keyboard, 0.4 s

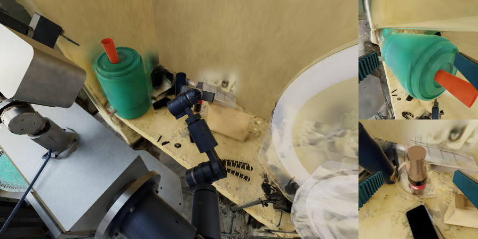R 116 651 603, 21 68 71, 96 0 -29, 92. L -495 445 649, 32 82 47, 50 -57 65, 92. Camera 1427, 0 84 54, 100 0 0

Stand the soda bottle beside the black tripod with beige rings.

R> d5 f3 w20
